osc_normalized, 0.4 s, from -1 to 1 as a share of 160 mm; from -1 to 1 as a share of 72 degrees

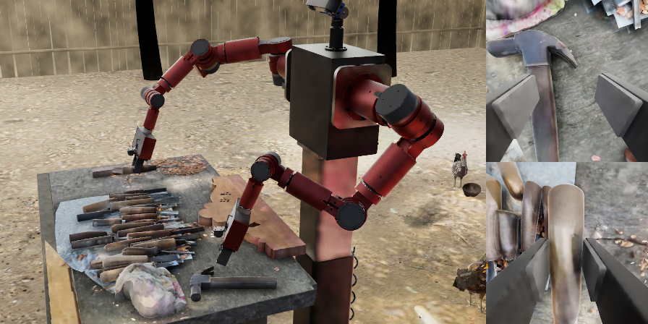R 584 -451 102, 34 1 -94, 1 -100 0, 29. L 468 259 80, 35 -15 -93, -40 -92 0, 58. Camera 910 1612 876, -33 -88 -34, -94 35 0

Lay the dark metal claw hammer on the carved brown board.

[0.000, 0.000, 0.000, 0.000, 0.000, 0.000, 1.00, 0.039, 0.068, -0.003, -0.007, -0.013, 0.015, -0.48]
